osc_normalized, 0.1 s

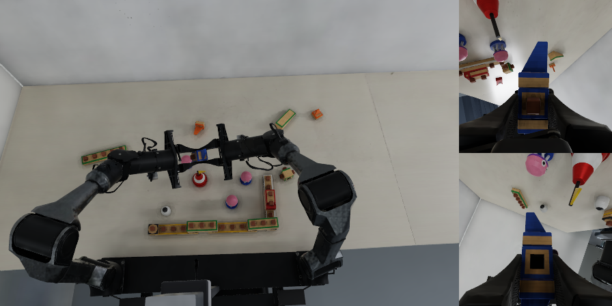R 315 8 180, 4 92 -40, -94 -10 -34, 31. L 310 38 186, 29 -80 -53, 94 11 34, 31. Camera -40 -48 1013, 40 -3 -92, -5 -100 1

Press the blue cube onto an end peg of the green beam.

[0.000, 0.000, 0.000, 0.000, 0.000, 0.000, 0.06, 0.000, 0.000, 0.000, 0.000, 0.000, 0.000, 1.00]
